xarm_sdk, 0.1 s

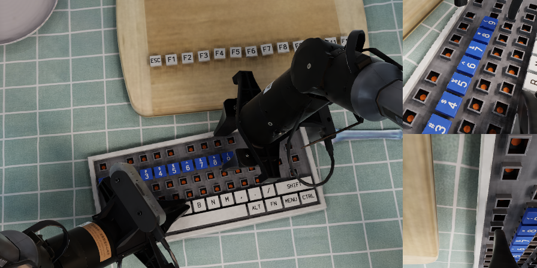R 276 -20 47, -9 49 -87, -98 -18 1, 43. L 200 51 31, 43 -69 -58, -85 -53 0, 0. Camera 12 5 872, 33 1 -94, -3 -100 -3
right.set_servo_cartesian([275.7, -19.6, 47.0, 179.5, 29.7, -80.1])
right.set_gripper_position(367)
left.set_servo_cartesian([200.5, 51.1, 31.2, -179.8, -54.9, -58.3])
left.set_gripper_position(0)

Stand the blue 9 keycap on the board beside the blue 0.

right.set_servo_cartesian([270.8, -18.5, 33.0, 178.7, 29.8, -80.7])
right.set_gripper_position(376)
left.set_servo_cartesian([196.9, 54.9, 24.5, -180.4, -52.9, -57.8])
